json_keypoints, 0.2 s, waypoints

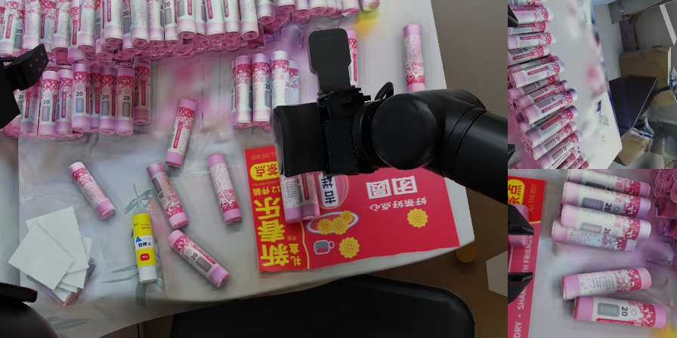R 377 -60 52, 25 32 -91, 20 -94 -27, 36. L 465 331 259, 78 -22 -58, -27 -96 0, 105. Camera 141 -197 852, 22 28 -94, 6 -96 -27
{"right": {"points": [346.7, -97.9, 161.9, 371.3, -33.3, 59.8, 382.5, -86.5, 44.5]}, "left": {"points": [371.3, 357.4, 329.0, 448.4, 271.1, 259.1, 481.9, 391.1, 259.0]}}

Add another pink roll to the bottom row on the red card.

{"right": {"points": [452.1, -113.7, 167.6, 483.1, -65.4, 58.4, 487.2, -121.0, 49.6]}}
